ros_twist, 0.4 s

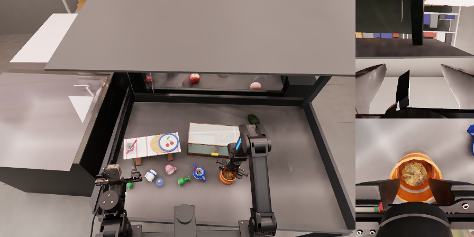R 322 -251 69, 0 0 -100, 50 86 0, 54. L 245 260 455, 99 5 -11, -5 100 -3, 84. Camera -84 30 1219, 57 0 -82, -3 -100 -2

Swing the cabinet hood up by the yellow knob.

right_twist: {linear: {x: 0.001, y: -0.001, z: 0.062}, angular: {x: 0.00, y: 0.00, z: 0.00}}
right_gripper: {position: 0.054}
left_twist: {linear: {x: 0.000, y: 0.000, z: 0.000}, angular: {x: 0.00, y: 0.00, z: 0.00}}
left_gripper: {position: 0.084}
